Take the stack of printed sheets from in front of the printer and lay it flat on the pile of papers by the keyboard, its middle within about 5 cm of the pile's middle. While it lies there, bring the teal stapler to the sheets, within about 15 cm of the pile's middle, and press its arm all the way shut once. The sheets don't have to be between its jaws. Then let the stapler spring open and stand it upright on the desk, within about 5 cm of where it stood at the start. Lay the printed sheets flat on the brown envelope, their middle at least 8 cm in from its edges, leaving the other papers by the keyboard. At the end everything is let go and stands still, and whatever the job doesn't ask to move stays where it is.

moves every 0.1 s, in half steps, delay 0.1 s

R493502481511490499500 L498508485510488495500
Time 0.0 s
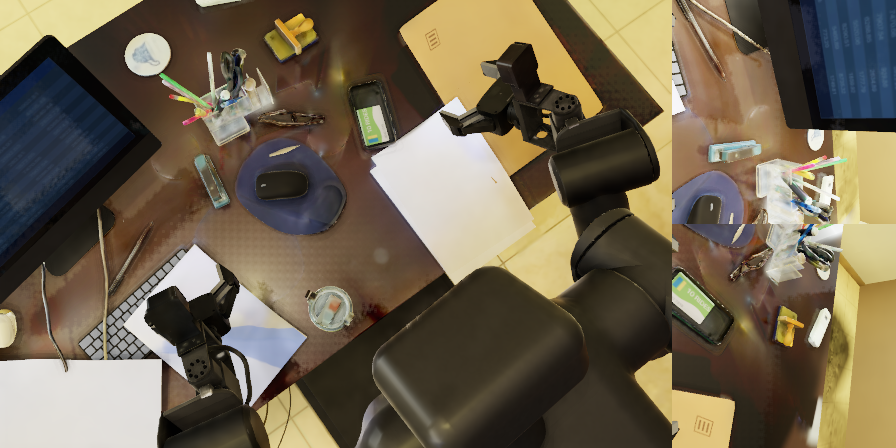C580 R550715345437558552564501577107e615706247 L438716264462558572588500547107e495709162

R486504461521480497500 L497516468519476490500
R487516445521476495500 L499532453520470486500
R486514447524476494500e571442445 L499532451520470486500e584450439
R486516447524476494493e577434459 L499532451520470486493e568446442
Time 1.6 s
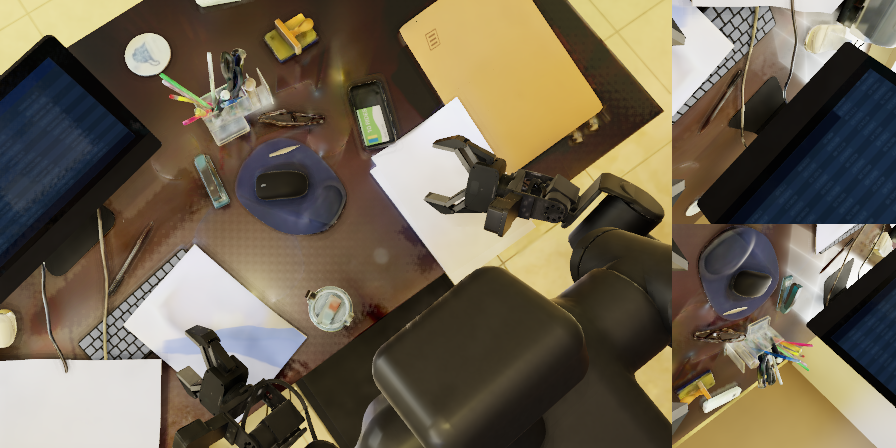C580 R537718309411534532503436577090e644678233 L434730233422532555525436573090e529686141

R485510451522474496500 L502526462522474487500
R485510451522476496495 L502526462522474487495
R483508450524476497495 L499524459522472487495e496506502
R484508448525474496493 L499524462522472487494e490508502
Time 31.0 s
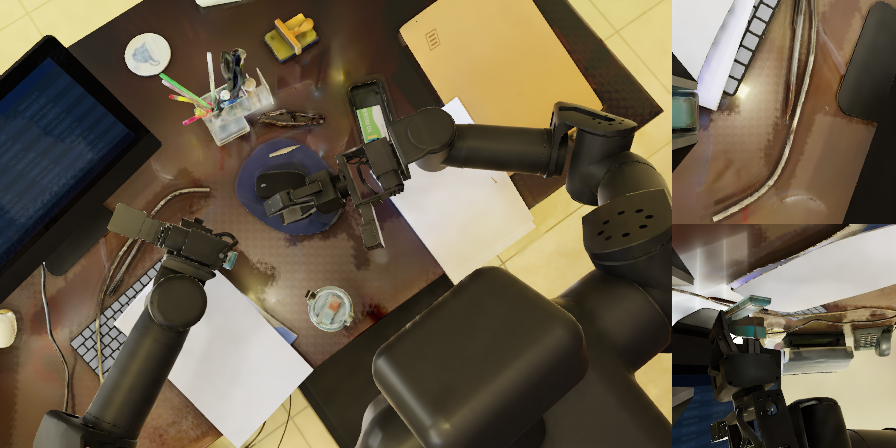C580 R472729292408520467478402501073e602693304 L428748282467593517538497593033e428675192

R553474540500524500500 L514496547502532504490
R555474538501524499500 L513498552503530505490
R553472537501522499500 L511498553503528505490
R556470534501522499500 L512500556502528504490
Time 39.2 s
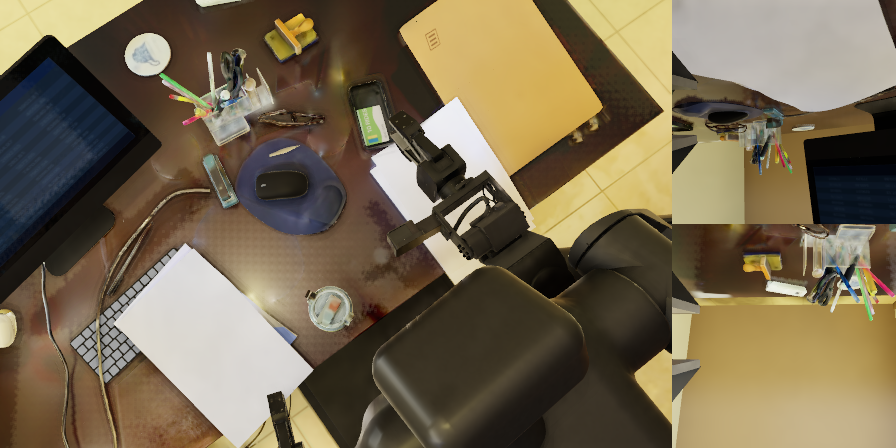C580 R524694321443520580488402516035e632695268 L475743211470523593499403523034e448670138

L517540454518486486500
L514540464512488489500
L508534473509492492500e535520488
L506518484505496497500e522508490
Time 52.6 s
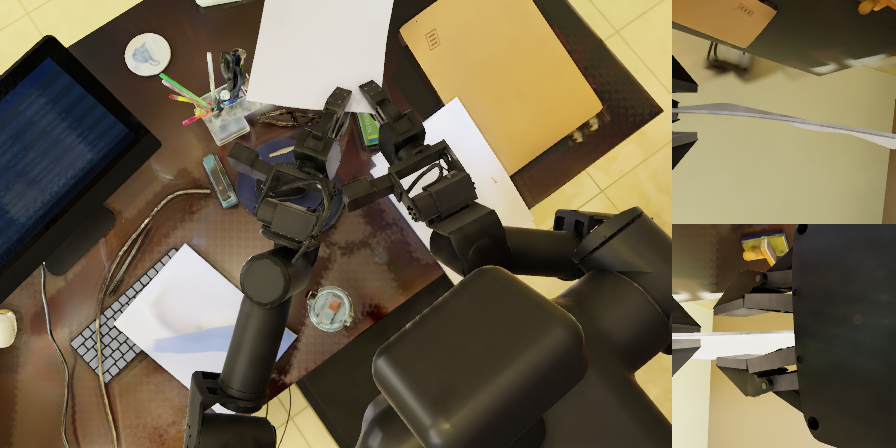C580 R512697338453519586495402519003e612707269 L503697333538511592491402516030e463707199

L474496442
L475494440
R527508506501496499498 L474492442499498499505
R553518513501494499498 L471490445500498500505
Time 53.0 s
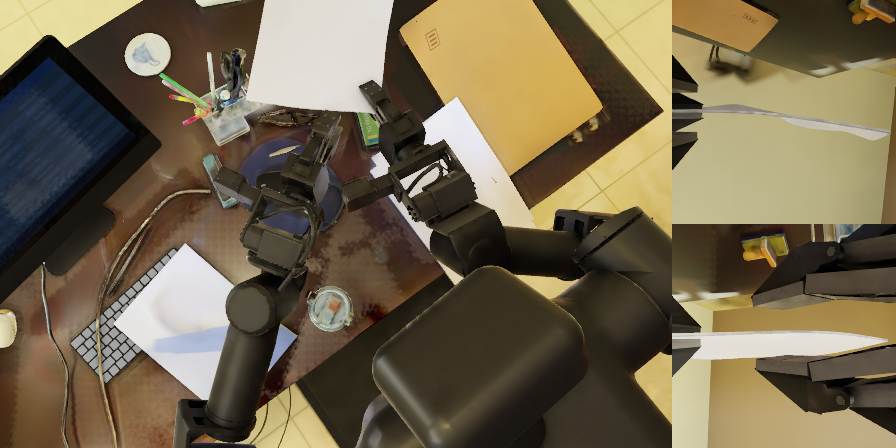C580 R513698338452519586495402519003e614705270 L498695322538511592491402516030e459706189

R570522517501496499498 L464490447500492500509
R570522514501494499498 L462488450500486500506e509496436
R572520513501494499498 L462488450500484500509e515498438
R570520514503494497498 L459488453500484497507
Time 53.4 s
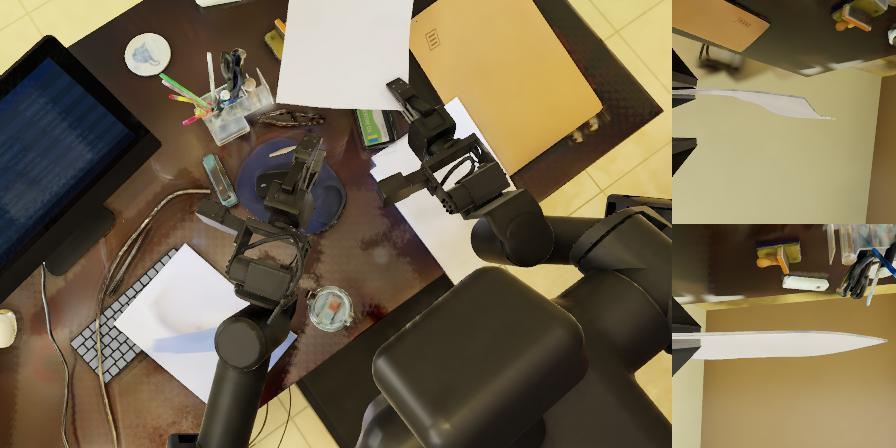C580 R525702341448518584495402518003e630695273 L491693312532511594490402515040e458704177

R569522513503494497498 L455486454499484499510
R570522514501494496498 L456486456500484500507
R570524512500494497498 L474492472500490500500
R569522513503494497498 L494500489
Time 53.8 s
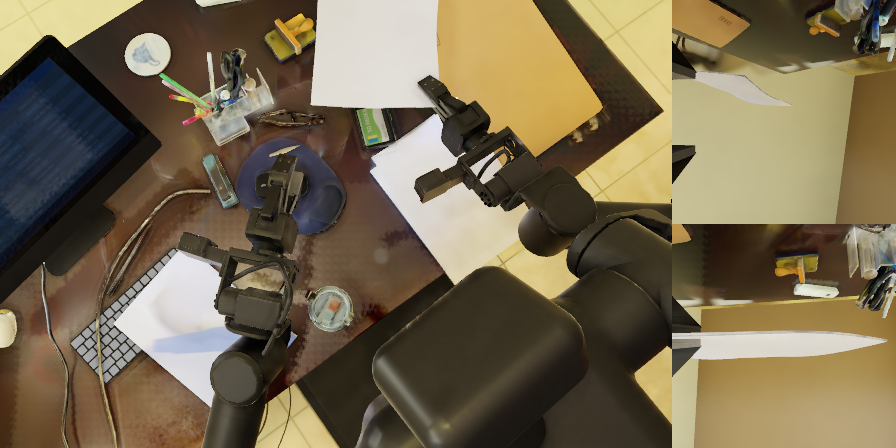C580 R539706344445518581494402517003e645679274 L483690303522511597488402514050e459702167

R570528512501494496498
R573530514501494496498
R573532514501496496498
R573532514501496496498
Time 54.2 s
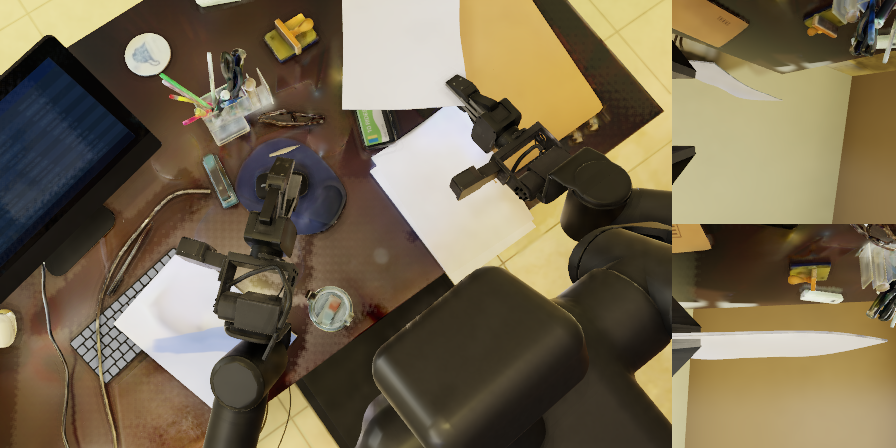C580 R551711347441517579492401515003e653665271 L482690302521511597488402514050e459702166

R573534511500496497498
R573534514500496497498
R572534513500496497498
R572534513503494497498
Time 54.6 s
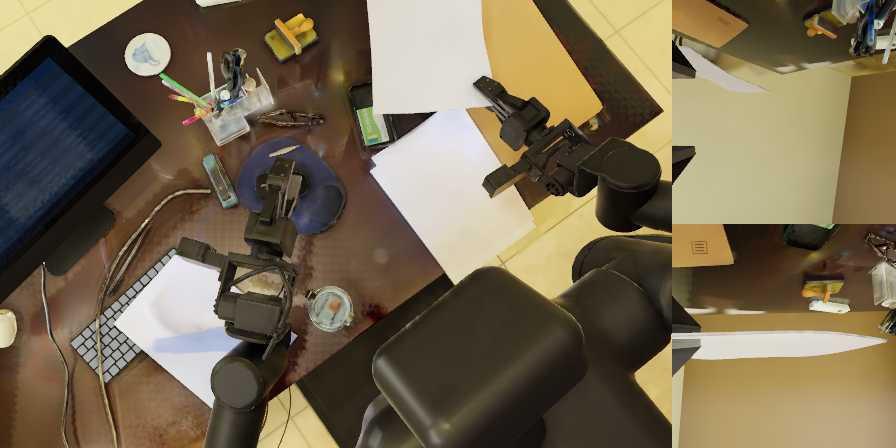C580 R564717349438517576491401515003e656658266 L482690302521511597488402514050e459702166

R570536512501494499498
R572538513500496497498
R569536510500496497498
R567536509501494499498
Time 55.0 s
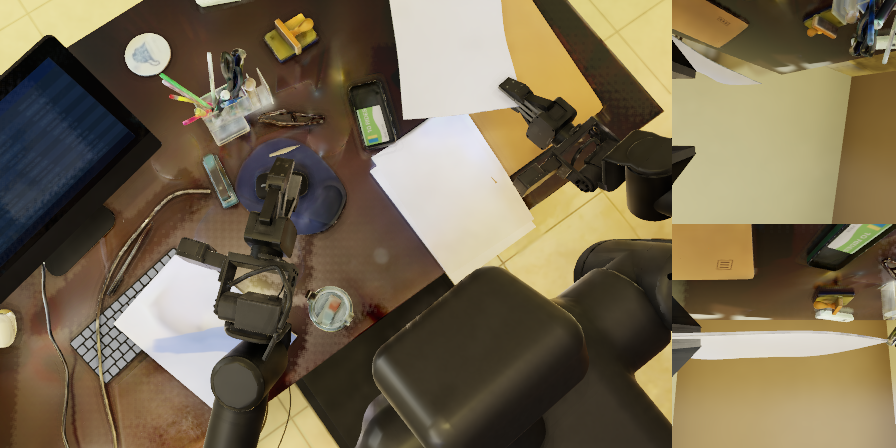C580 R578723351434516574490401513003e657655265 L482690302521511597488402514050e459702166

R567538509501494499498
R566540510500494497498
R563540508500494497498
R563540508500494497498
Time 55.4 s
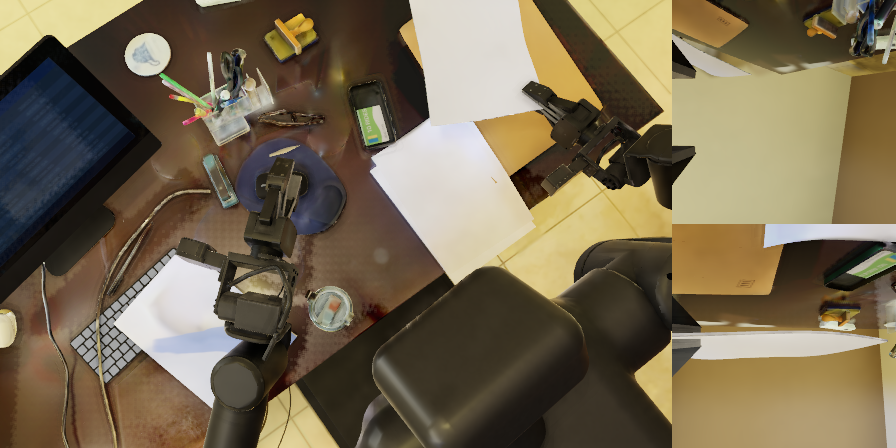C580 R591730353431516571489401512003e657655269 L482690302521511597488402514050e459702166

R563542508500494497498
R561542506501494499498
R537526504
R531524504
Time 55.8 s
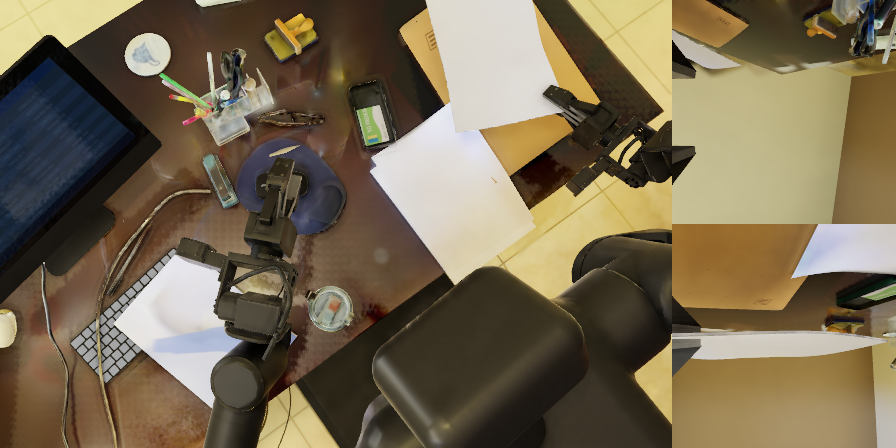C580 R602738354429516568488401511003e655657275 L482690302521511597488402514050e459702166

R534522504500496500498
R539526505
R521514503
R516512501501498499498
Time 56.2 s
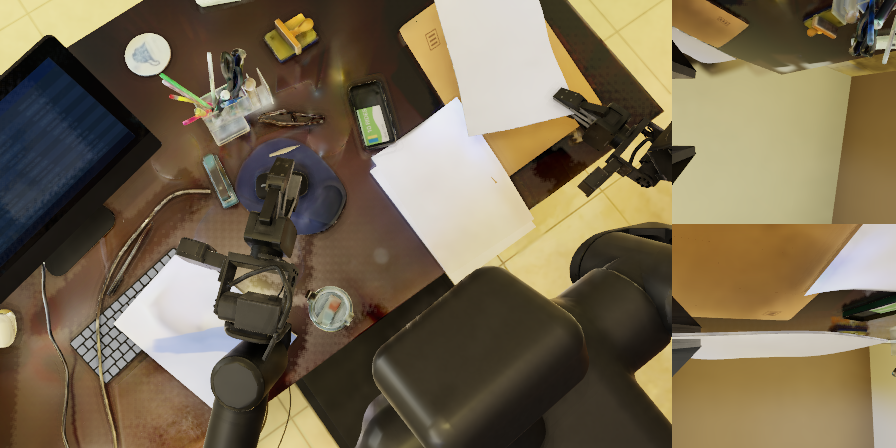C580 R609742355428516567488401510003e653659278 L482690302521511597488402514050e459702166

R517512502
R519514503500498500498
R514510502
R511508502500498500498
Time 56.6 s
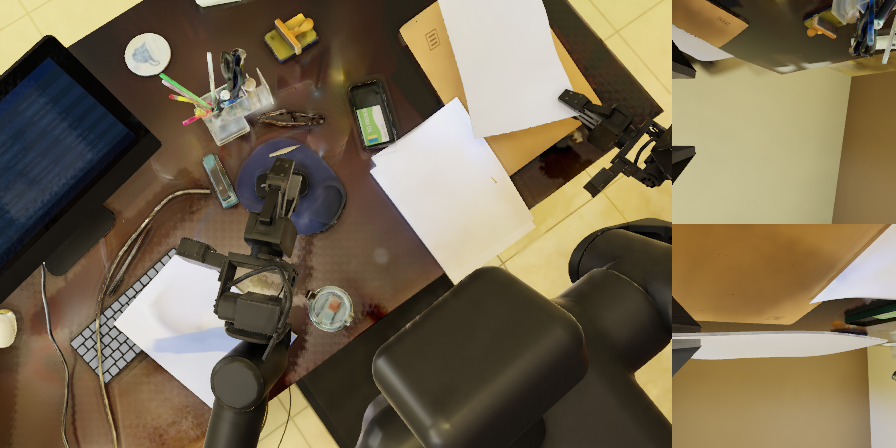C580 R612744355427516566487401510003e652662279 L482690302521511597488402514050e459702166

R510506501
R510506501
R510506501500498500498
R510506501
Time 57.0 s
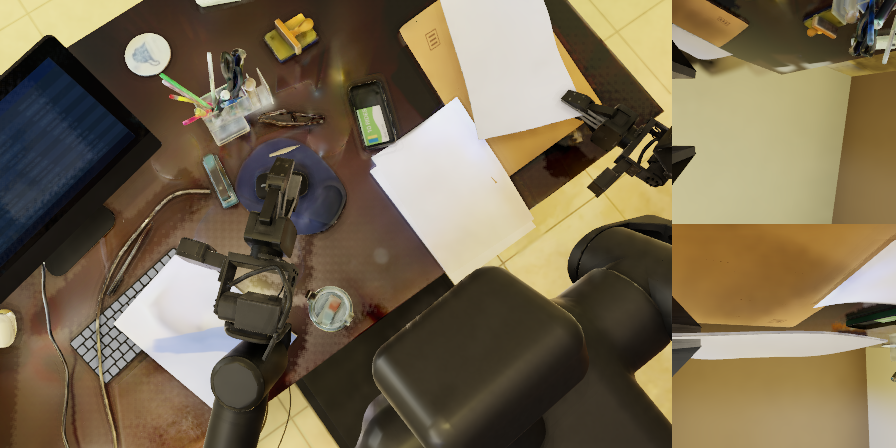C580 R614745355426516565487401510003e651663280 L482690302521511597488402514050e459702166

R507504501
hold
hold
hold
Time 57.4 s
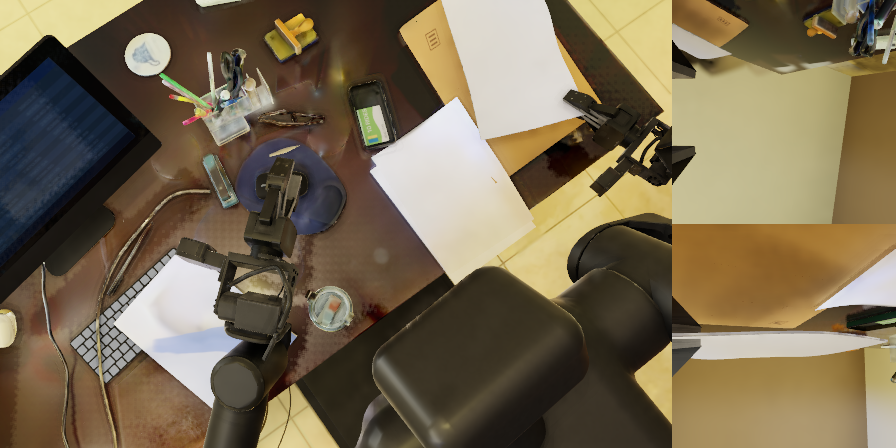C580 R615746356426516565487401509003e650665280 L482690302521511597488402514050e459702166

R501520499497500497498
R501538499496500496498
R501540499496500496498
R499532501
R500526503498500496498
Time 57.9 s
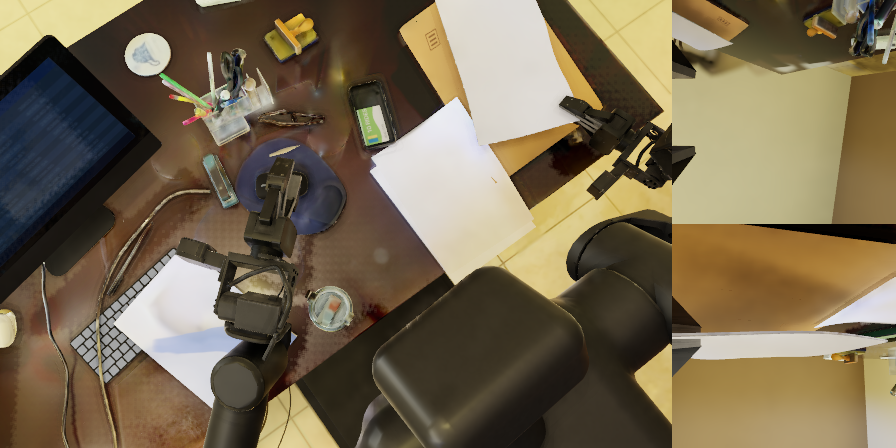C580 R615752355426519564485402512003e648669281 L482690302521511597488402514050e459702166

R499516501
R500512500
R500514500
R500514500499500499498
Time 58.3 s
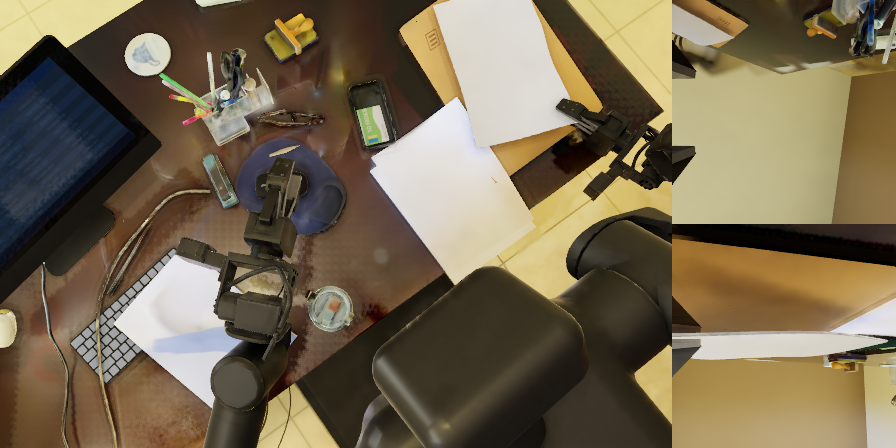C580 R615756355426521564483402513003e647672281 L482690302521511597488402514050e459702166

R500512503
R501512501499500499498
R500512500
R500510500499500499498
